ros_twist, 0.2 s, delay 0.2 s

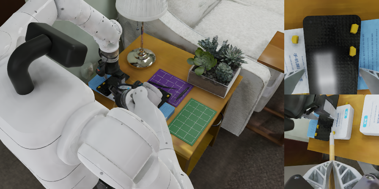R 352 144 133, 26 65 -72, 18 -76 -62, 7. L 481 284 41, -1 0 -100, 4 100 0, 83. Camera -199 -396 1089, 51 38 -77, 60 -80 0

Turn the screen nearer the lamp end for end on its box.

right_twist: {linear: {x: 0.000, y: 0.000, z: 0.000}, angular: {x: 0.00, y: 0.00, z: 0.00}}
right_gripper: {position: 0.000}
left_twist: {linear: {x: 0.000, y: 0.001, z: 0.002}, angular: {x: 0.00, y: 0.00, z: 0.00}}
left_gripper: {position: 0.064}
